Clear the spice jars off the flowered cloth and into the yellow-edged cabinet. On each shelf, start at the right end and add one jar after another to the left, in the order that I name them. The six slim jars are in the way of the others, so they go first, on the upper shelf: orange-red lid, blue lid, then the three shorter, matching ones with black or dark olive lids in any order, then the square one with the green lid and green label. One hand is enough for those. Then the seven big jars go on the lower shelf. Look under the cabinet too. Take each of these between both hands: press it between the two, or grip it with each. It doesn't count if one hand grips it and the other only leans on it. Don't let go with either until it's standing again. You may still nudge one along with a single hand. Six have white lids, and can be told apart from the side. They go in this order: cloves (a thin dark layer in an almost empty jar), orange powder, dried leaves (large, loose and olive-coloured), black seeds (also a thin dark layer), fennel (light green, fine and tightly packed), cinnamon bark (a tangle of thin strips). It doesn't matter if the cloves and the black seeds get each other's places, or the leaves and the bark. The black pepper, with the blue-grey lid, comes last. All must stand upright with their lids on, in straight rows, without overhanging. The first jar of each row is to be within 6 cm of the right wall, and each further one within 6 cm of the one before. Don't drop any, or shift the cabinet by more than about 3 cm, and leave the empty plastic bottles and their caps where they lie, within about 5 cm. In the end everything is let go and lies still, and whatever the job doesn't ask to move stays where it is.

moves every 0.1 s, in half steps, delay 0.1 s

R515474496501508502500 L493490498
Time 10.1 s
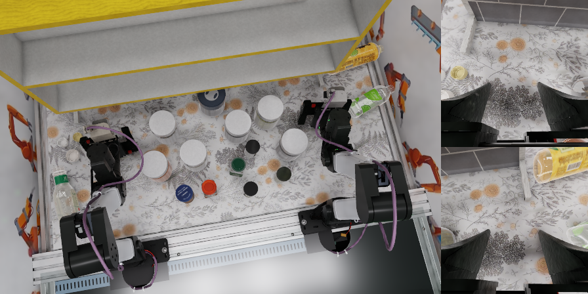C578 R583777347494544590600504505095 L416776320479544587597497525094

R528448493504514505500 L488482495503498500500
R538420490505520506500 L482470491
R542400491509524508500 L481456492507498502500
R531430493504520507500 L487458497507500502500
R524432491501522507500 L492458496507502502500
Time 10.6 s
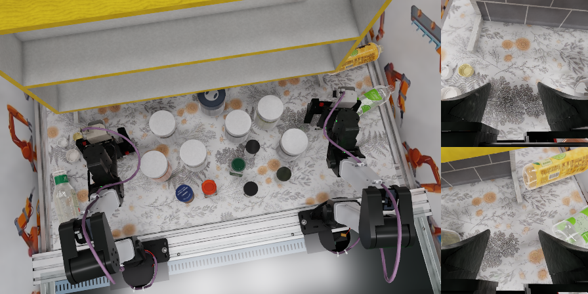C578 R587767345499541591600506499095 L413774318476544586596497528094

R523430484498524507500 L491458492505502503500
R520430486501522504500 L491456495505502503500
R499402477505522506500 L492438491508502504500
R478394464502520506500 L496426485507504505500
R444390448499516506485 L499410480509506505492
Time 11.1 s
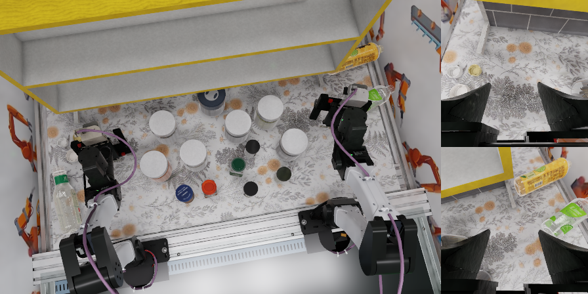C578 R588755342506541591599508490095 L412769316475543587596497529094

R428394440498514504485 L503400479511506507492
R429430439494514502473 L509412485507508505485
R446460444490516500482 L511426485504508505489
R460470448493516498489 L511438488503506503493
R481470464496518498500 L510452490503506503500
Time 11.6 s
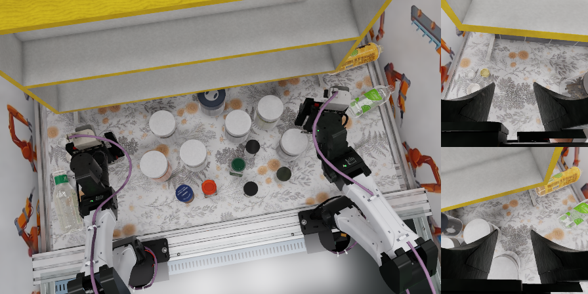C578 R568739333502541591599510494063 L412755312475538589596497528077

R476464468500514500500 L509448492503506503500
R466466468502510499500 L511440494505506503500
R447466461502506499500 L513428494508508504500
R460470471502506499500 L513432497509508505500
R467470470503508497500 L513434494509508505500
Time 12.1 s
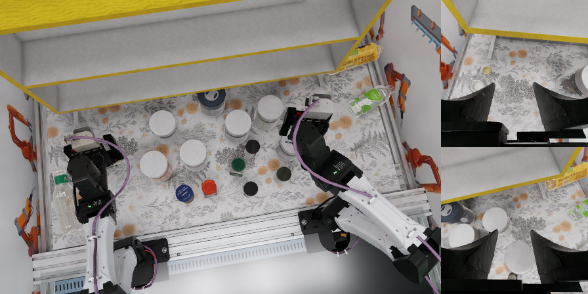C578 R555736325499544590600508497063 L413750309475539589596497528077

R465472467503506497500 L515438493507508505500
R450470458503502497500 L515432490509508505500
R463472468504504499500 L512434495509508505500
R469474469506506498500 L515434493509508505500
R467476463506504498500 L518436493508508504500
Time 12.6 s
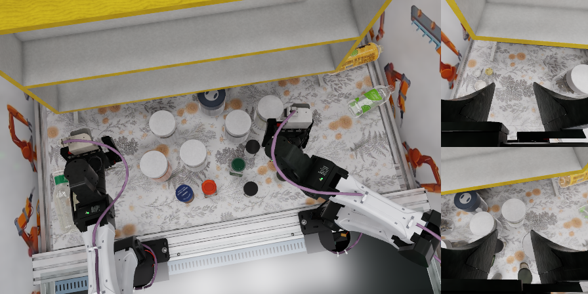C578 R543734318494544589600507503063 L414744306476537590596498527077

R450474455507498496500 L518430490509508505500
R466474465506502498500 L518436493509508505500
R471476467509502498500 L516436492509508505500
R468476461509502498500 L520436489509508505500
R454476450509496498500 L521430488511508507500
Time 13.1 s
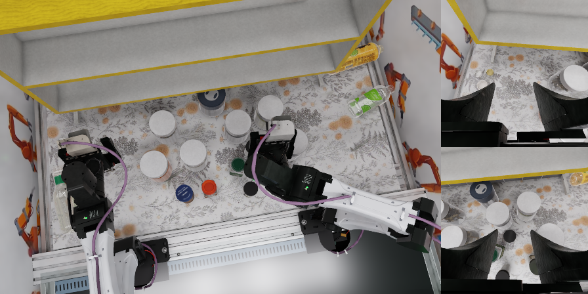C578 R532733309488544589599505511063 L416738304476536590597498526077

R468476464509500498500 L518434490512508505500
R474476465510500497500 L517436489512508505500
R471478459510498497500 L515438487509508505500
R458478446510492497500 L519432485509508505500
R473480460510496497500 L517434489512508505500
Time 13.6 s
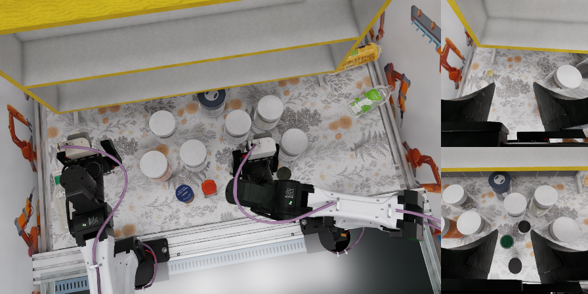C578 R520732298480543588598504521063 L418732302478534591597498525077

R475480461510496497500 L520436486512508505500
R474478456513496497500 L520438484512508505500
R461478444513492497500 L522432482512510505500
R474480459513496497500 L517436486512508505500
R477482459514496499500 L519436485512508505500
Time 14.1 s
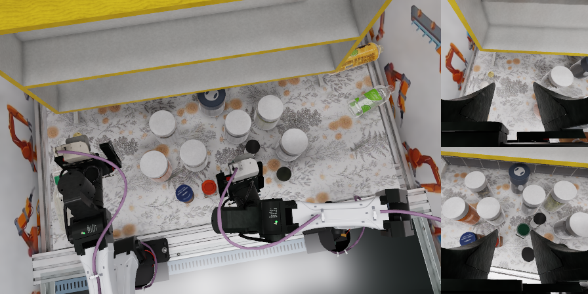C578 R510732286470542586595503532063 L419726300479531593597498523077

R479480458514494499500 L520440484512508505500
R474480449514492499500 L522438482512510505500
R477480457514494499500 L519438482512508505500
R491480479513500500500 L515446487512508505500
R497480487513502500500 L515454490511508504500
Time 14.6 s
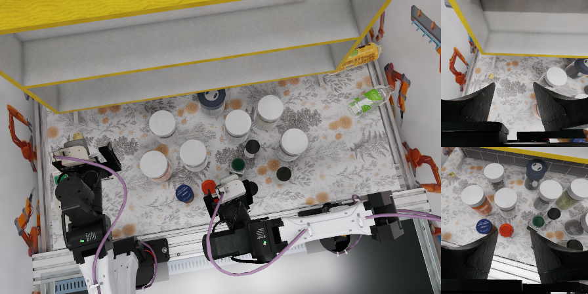C578 R502733275463541583592502540063 L421720298480528594598498522077

R497478490513500500500 L515456490509508505500
R494478484514500499500 L515454490509508505500
R494480487514500499500 L515450490512508505500
R497480490513500500500 L515450490512508505500
R499480493512502498500 L515452490512508505500
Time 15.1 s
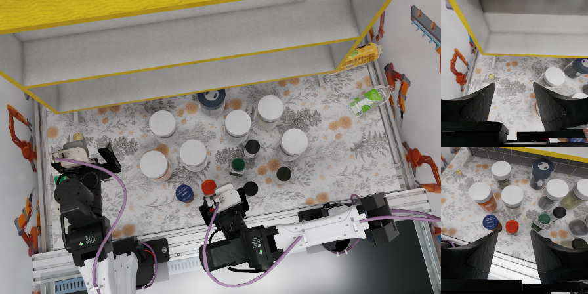C578 R500733270460540582590502543063 L421719297480528594598498521077

R499480493513502500500 L515452490512508505500
R496480493513502500500 L515454490512508505500
R502482496513502497500 L514454491512508505500
R504480502512502498500 L513456494509506505500
R507478505513504500500 L513456494509506505500
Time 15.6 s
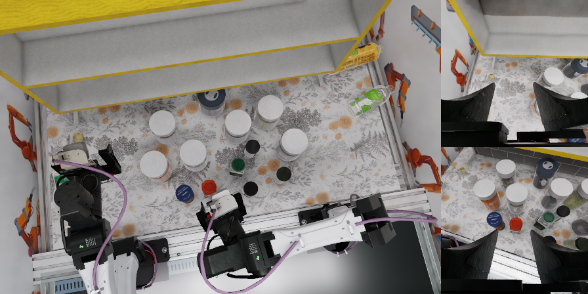C578 R498733267458539582589501545063 L422718296481527594598498521077

R509480508513504500500 L511458494509506505500
R509480508513504500500 L508462494509504505500
R508480509512504498500 L506470495508504504500
R509480508512504498500 L505480496505504503500
R508482506510504500500 L504490499
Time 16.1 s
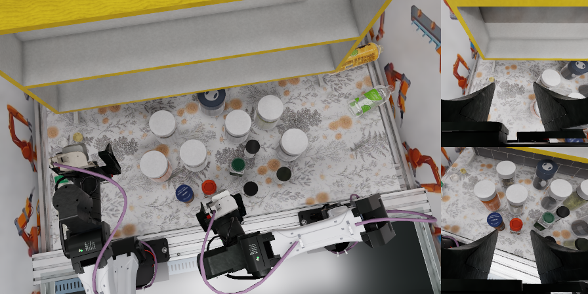C578 R498732267458538582589501545063 L423713295482523596598499519077

R505488506507502499500
R504494505
hold
hold
hold
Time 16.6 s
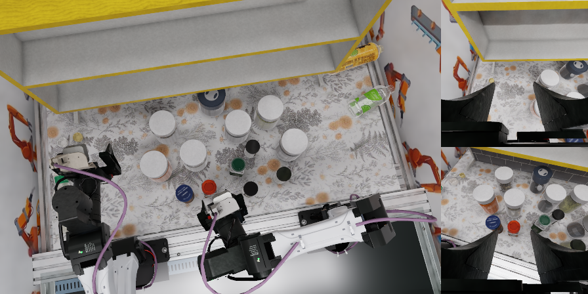C578 R499730268459535584590499544063 L424712295483522596598500517077

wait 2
R499530493504500502500
R501558486509500505500
R501564486511498504500
R500572487511500507500
R495558491509500514500
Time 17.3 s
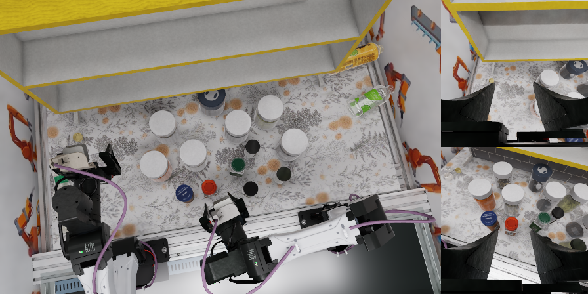C578 R500737267459532586589494545063 L424712295483522596599500517077

R496552493508502516500
R498546494506502516500
R496532495503502513500
R497528497502502512500
R499526498503502510500
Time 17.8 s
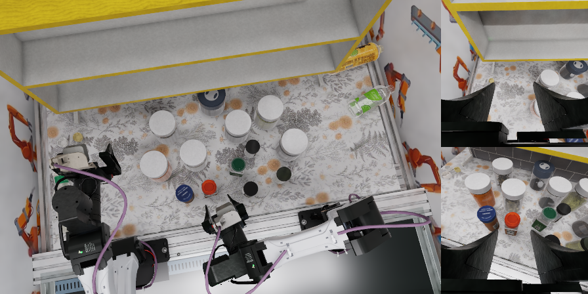C578 R500745266458526587589495544063 L424712295483522596599500517077

R502532499504500507500
R503532500502500506500
R502530499502500506500
R502528499502502506500
R503528497
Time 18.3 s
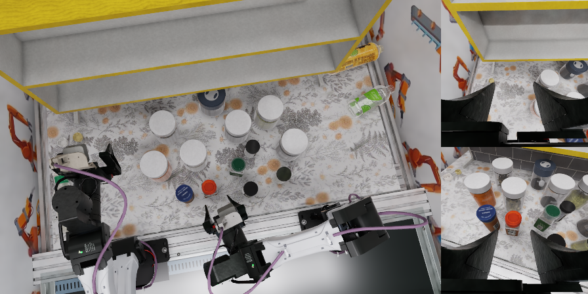C578 R500748266458523588590498544063 L424712295483522596599500517077

R504524499
R506518501
R506514501
R507514502
R506514501
R506514501
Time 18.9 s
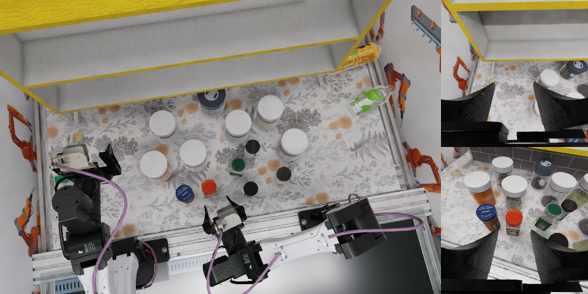C578 R500750265458522588590498543063 L424712295483522596599500517077

R506510501
R503506500
hold
hold
hold
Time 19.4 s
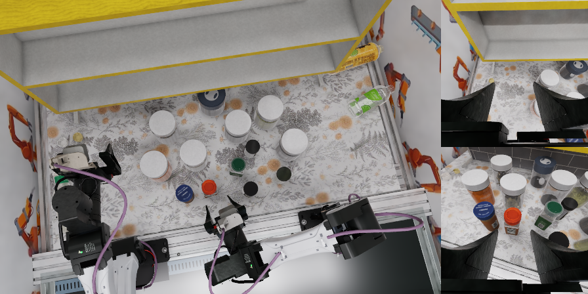C578 R501751266458522588590498543063 L424712295483522596599500517077

hold
hold
R497514505504498502500
R493530511508498504500
R490536516511500504500
R480526519509500508500
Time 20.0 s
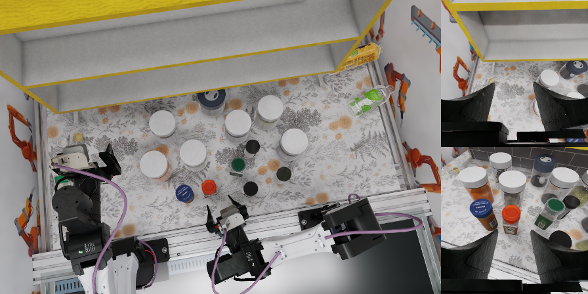C578 R501756266457519588590498544063 L424712295483522596599500517077

R474516519509500508500
R475514523509502508500
R474508522508502506500
R475506520506500508500
R477504522506500508500
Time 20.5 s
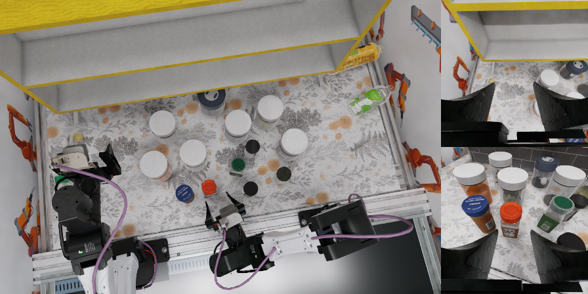C578 R500762270456513589590498544063 L424712295483522596599500517077

R477504522506500508500
R475502523506500508500
R475498523508500509500
R476496525508498509500
R475494523506498511500
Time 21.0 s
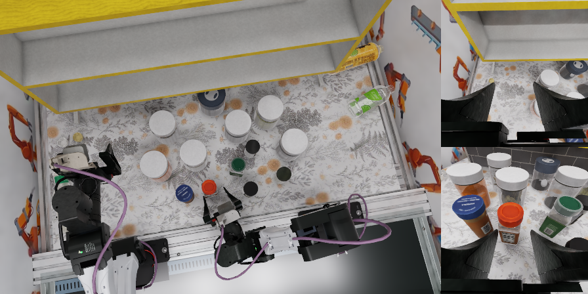C578 R498766274457508590590497543063 L424712295483522596599500517077

R477490519505498509500
R476488517505496509500
R477490516504494507500
R478494518505494506500
R478496518505492506500
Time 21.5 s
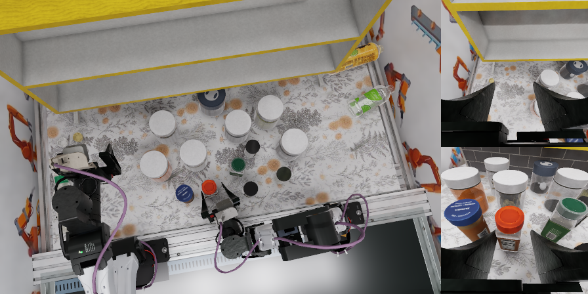C578 R496767277459503591591498541063 L424712295483522596599500517077

R477496513504490505500
R477492506503490503500
R478490502503490503500
R479492499501488502500
R479494499501488502500
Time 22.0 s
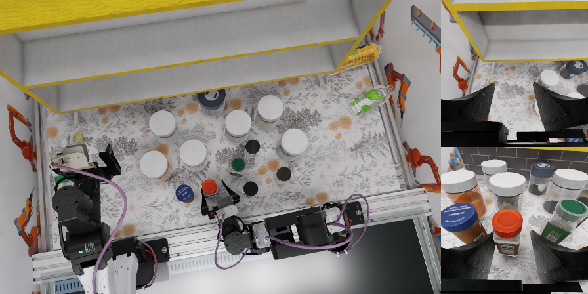C578 R496767279461501592592500539063 L424712295483522596599500517077

R479496499502488499495
R482496500502490499495
R484496500502492499500
R487498497
R490498498
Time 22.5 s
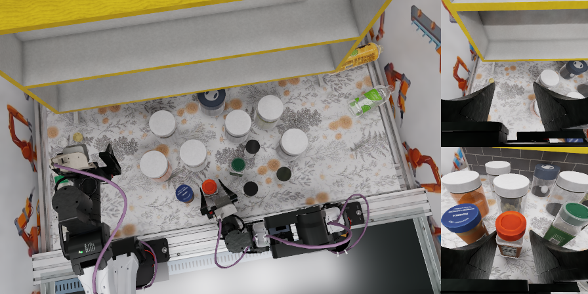C578 R495766279457500590590499543059 L424712295483522596599500517077

R494498499
R497498500
hold
hold
hold
